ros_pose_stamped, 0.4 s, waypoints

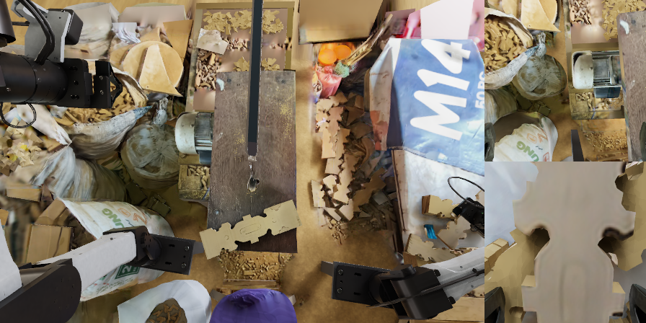R 232 -666 82, 14 -11 -98, -63 -78 0, 86. L 270 322 708, 46 3 -89, 4 -100 -1, 98. Camera 58 -2 1123, 26 11 -96, 14 -99 -7
right_pose: {position: {x: 0.2322, y: -0.6660, z: 0.0820}, orientation: {x: 0.939, y: -0.332, z: 0.086, w: 0.030}}
right_gripper: {position: 0.0858}
left_pose: {position: {x: 0.2701, y: 0.3225, z: 0.7084}, orientation: {x: -0.972, y: -0.021, z: -0.235, w: 0.009}}
left_gripper: {position: 0.0982}

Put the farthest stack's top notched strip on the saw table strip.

right_pose: {position: {x: 0.2324, y: -0.6680, z: 0.0820}, orientation: {x: 0.939, y: -0.332, z: 0.088, w: 0.030}}
right_gripper: {position: 0.0815}
